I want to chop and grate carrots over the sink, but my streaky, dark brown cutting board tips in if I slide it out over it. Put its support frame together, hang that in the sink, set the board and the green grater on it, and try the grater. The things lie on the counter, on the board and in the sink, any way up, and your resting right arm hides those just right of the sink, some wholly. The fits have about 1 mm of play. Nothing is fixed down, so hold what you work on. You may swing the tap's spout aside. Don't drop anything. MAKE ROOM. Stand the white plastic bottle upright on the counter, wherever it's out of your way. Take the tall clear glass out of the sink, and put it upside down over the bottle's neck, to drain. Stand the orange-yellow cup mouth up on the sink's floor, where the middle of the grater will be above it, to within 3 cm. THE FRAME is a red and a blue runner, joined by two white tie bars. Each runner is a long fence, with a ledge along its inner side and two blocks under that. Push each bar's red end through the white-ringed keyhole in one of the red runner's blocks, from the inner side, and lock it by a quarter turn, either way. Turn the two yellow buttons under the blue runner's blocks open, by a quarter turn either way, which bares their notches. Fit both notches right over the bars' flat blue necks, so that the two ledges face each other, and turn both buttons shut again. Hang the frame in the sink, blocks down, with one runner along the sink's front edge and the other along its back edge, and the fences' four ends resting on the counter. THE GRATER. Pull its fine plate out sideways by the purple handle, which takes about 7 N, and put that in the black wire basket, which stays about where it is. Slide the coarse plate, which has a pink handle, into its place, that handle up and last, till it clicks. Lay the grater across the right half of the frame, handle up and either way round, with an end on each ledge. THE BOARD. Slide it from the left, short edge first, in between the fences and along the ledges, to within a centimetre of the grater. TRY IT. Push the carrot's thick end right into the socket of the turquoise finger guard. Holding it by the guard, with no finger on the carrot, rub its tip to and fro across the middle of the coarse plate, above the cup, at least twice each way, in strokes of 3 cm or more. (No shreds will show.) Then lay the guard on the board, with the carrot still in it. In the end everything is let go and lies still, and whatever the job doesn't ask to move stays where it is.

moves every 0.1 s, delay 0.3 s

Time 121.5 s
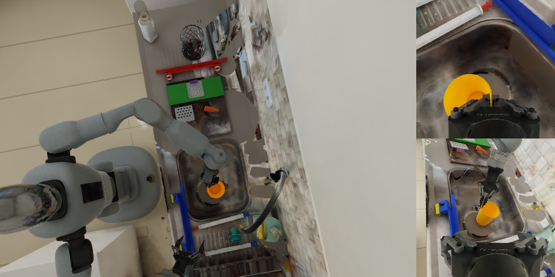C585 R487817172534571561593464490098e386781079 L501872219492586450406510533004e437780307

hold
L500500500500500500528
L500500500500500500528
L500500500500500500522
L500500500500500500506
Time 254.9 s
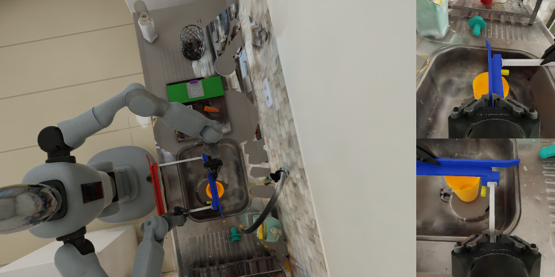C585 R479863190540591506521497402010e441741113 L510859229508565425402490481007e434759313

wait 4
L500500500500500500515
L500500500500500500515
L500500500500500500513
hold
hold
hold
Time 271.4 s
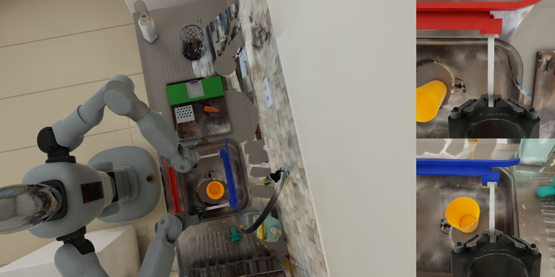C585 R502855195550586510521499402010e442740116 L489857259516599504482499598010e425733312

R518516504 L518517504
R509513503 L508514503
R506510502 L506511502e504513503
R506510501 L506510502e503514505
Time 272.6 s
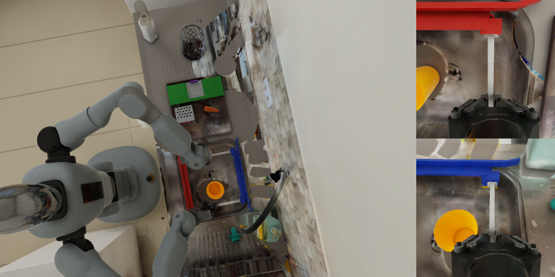C585 R514867197551586510521499402010e450747123 L502868261517598504482499598010e432746311

R502503502 L502503501
R503502502 L502502502
R503499501
R503497501 L501499501
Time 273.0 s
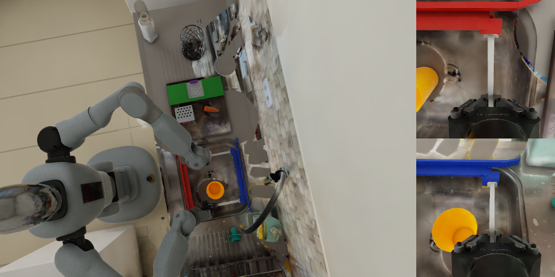C585 R514869197551585510521499402010e451748124 L502870261517598504482499598010e432749312

R503497501 L501499501
R503497501 L501499501
R503497501
R503497501
R502498501
R502499501
hold
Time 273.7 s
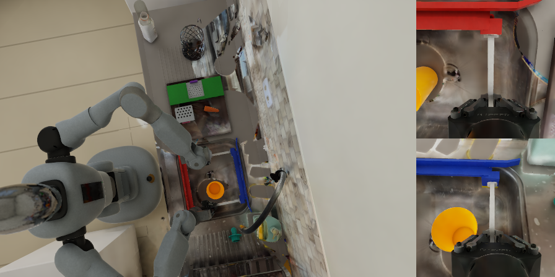C585 R514870197551585510521499402010e451748124 L502871261517598504482499598010e432749312

hold
hold
hold
R500500500500500500514 L500500501500500500514
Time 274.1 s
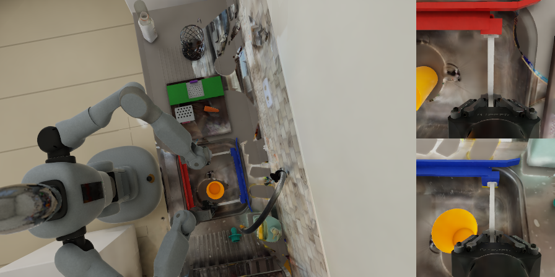C585 R515869198551585511521499402010e451748124 L502871261517598504482499598010e432749312

R499500500500500500513 L500500500500500500514
R499500500500500500511 L500500500500500500511
R498501499
R498501499
R499501499
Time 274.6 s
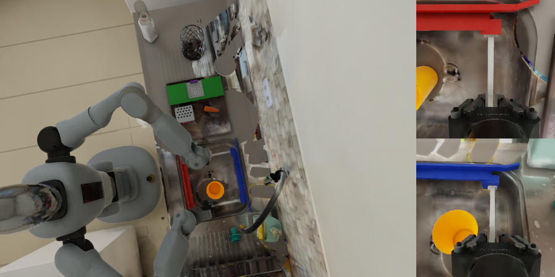C585 R515869198552585511521500402020e451748124 L503871262518598504482499598021e432749312

hold
R496497499 L499496500
R494493499 L498491500
R489485498 L496481499
R484479498 L494474499
R484475503501497499500 L494473505500500498500
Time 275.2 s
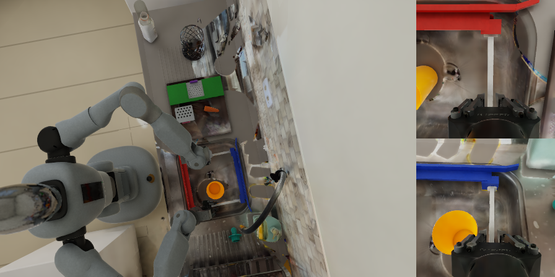C585 R515868198552585511521499402021e450747124 L503870262518598505481499598022e432748312

R485475509502494497500 L493476511500500497500
R490475517504491494507 L491484521501500495500e481493526
R492477523506488492507 L491489528502501493500e478496530
R493478526507486491508 L488493531502501493500
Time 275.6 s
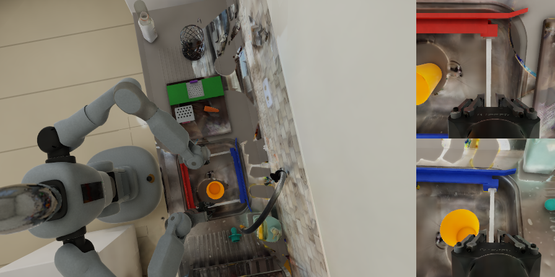C585 R511859198553584512523499403021e446743120 L501860263519598504481499598022e428743315

R494479526507485491500 L488493530501501493500
R495479527507485491506 L488495531501501493506
R495479526507486491500 L488497532501501493506
R495479526507486491506e494497495 L487498532501501492505
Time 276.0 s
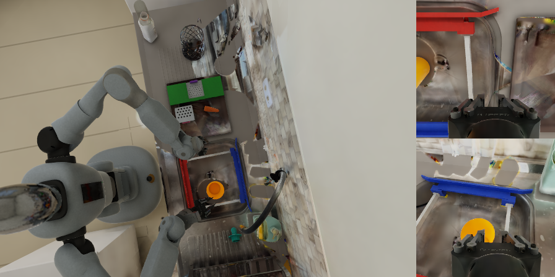C585 R510849207559575529540503409029e442741115 L500855275530595507481499598022e419741326

R495479526507485491500e496497497 L487498532501500492500
R496478526506485490500 L486498531501500493500
R497478525506486490500 L488498531501501493500
R498478526507486491500 L488498532501501492500
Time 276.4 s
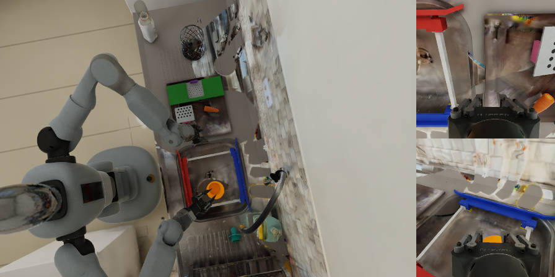C585 R509840219561563549560504420034e440741112 L497853289541591509482499598027e407741338

R501479524507487491500 L487498531501500492500
R502479523507487490500 L486499530501500492500
R501478525507486490500 L487499530500500492500e457520522
R501479525506486490500 L485500530500500493500e454523520
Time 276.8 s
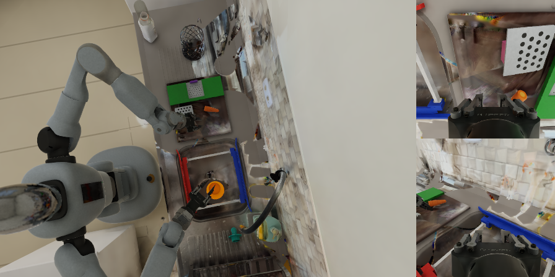C585 R507830231556549567576502435036e439741111 L493851304552585511482499598028e393744348

R502479525506486490500 L485500530501500492500
R502479525507486490500 L484501529501500492500
R503478525507487490500 L483502529500499492500
R502479525506487490500 L484501530500499492500
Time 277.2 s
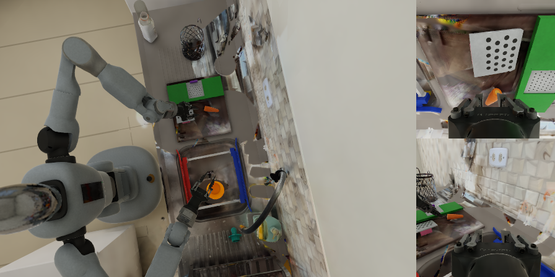C585 R506821241546534582588495452036e441743113 L489850317562577512482499598028e376751356

R502478526506486489500 L484501530500500492500
R502479524506487490500 L484501530501500492500
R503481523506488491500 L484501530501499492500
R503486517505491493500 L485501528501499492500
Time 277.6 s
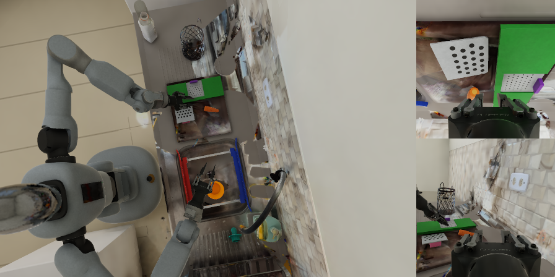C585 R505812252532520593594486470036e446745117 L484850331571569514481499598028e356763360

R504493510503495496500e506515503 L487501525500499493500
R503497505501498498500e502515496 L491501520500499495500
R503498501 L493502518501499495500
R503499499 L494502515501499496500
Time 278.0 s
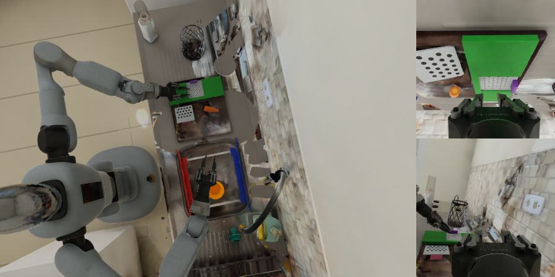C585 R505804261519510598596476484036e450748123 L478850343579560515481500598028e336778358

R502500499 L494504514500499497500
R502501499e499510494 L496501511500499497500
R502501499e499512493 L496502510
R502500499 L497501507500500499500
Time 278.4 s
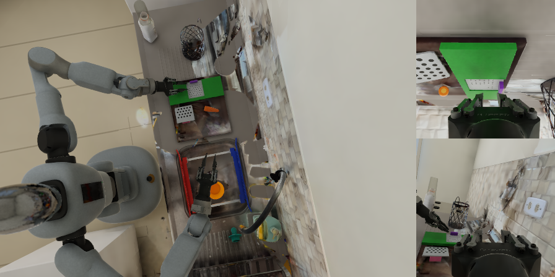C585 R505804262518509598596475485036e451751122 L476850349582554516481500598028e327784355

L498500506501500498500
L497502507
L497503506500500499500
Re499510495 L497502507500500498500
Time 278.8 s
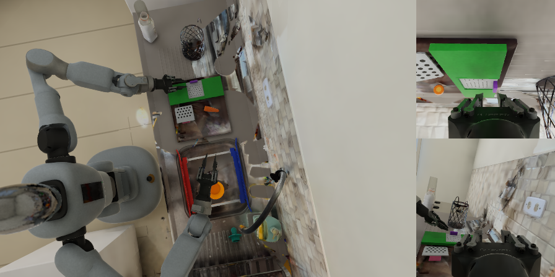C585 R505804262518509598596476485036e450754121 L475850352584551517480500598028e324785354

Re499511494 L498501505
L499502503
hold
hold
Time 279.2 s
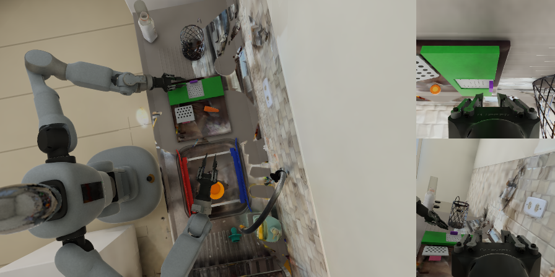C585 R505804262518509598596475485036e450755120 L474850355585549517480500598028e323786353

hold
hold
hold
hold
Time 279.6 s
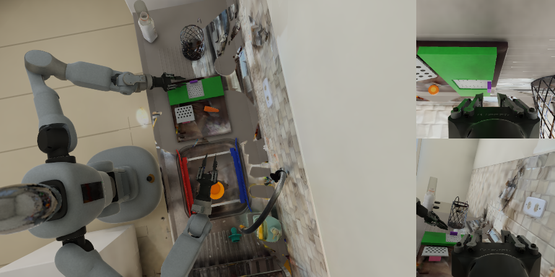C585 R505804262518509598596475485036e450756119 L474851355585549517480500598028e322786353

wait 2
L504503500
L509506501
L513508504
L513509505
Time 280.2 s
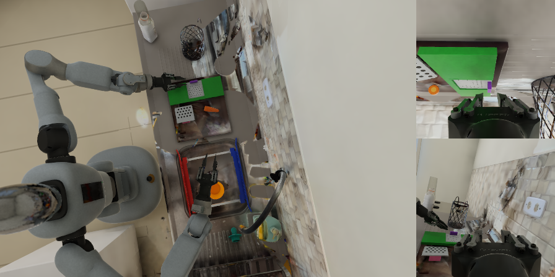C585 R505804262518509598596475485036e450756119 L474851355585549517480500598028e323786353

L510508505
L508507504
L508505503
L507504503
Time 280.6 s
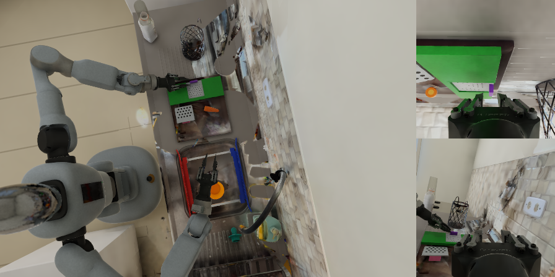C585 R505804262518509598596475485036e450756119 L479854356585549517481500598028e331781356

L505503503
L504502503
L504502502
L505502502
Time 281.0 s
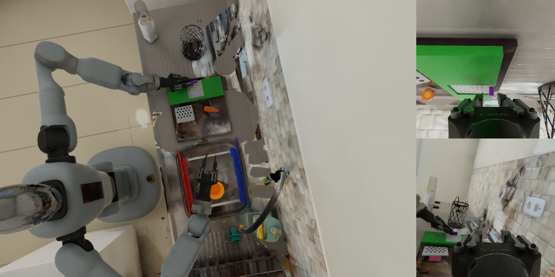C585 R505804262518509598596475485036e450756119 L482856356585549517480500598028e338776359

L504503502
L502502502500500501473
L500502501500500501473
L500500501500500500482
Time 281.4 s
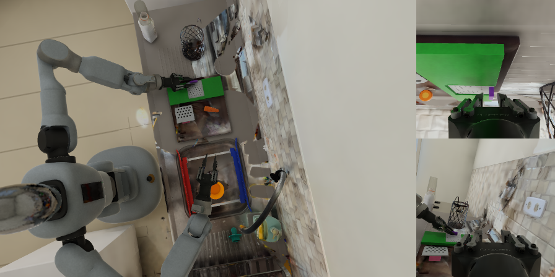C585 R505804262518509598596475485036e450756119 L484857357586549517480500598028e342773360

L500499500500500500493
L500499500500500500493
L500499500500500500493
hold
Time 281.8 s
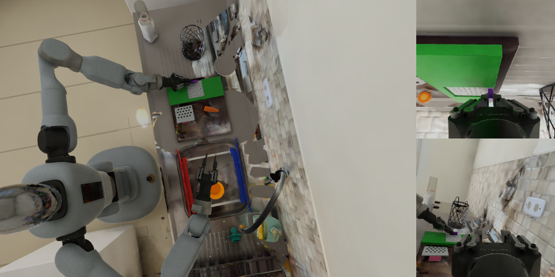C585 R505804262518509598596475485036e450756119 L484857357585550517481500598009e343772360

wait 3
R497500502499497498500 L501495500
R495501504499495496500 L501491500
R490500510497492493500 L501482499
R484502515496488491500 L502473497
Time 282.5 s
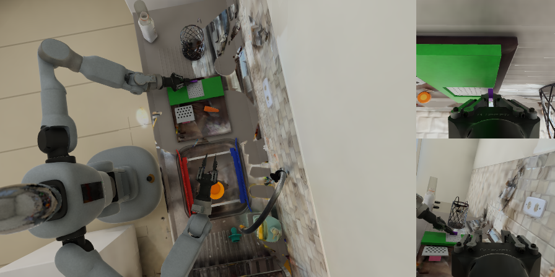C585 R505804262517509598596475486036e450756120 L484857357585550517480500598009e342773360

R482501517496486489500e509500515 L502468490498499502493
R483501517495486488500e509502516 L501468484496498505493
R482501518495486488500 L500469475495498507493
R482500519496485488500 L498472472494498509493
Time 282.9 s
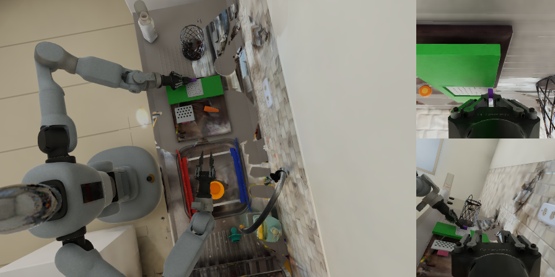C585 R500805266504513599594465500036e452755124 L483852357583553518479500598009e337778358

R482501518496485488500 L497474469494498510493
R483500518495485487500 L499472470495498510493
R483500517495486488500e508502520 L498474470495498511493
R484499517496487489500e507506518 L497475471494498511493
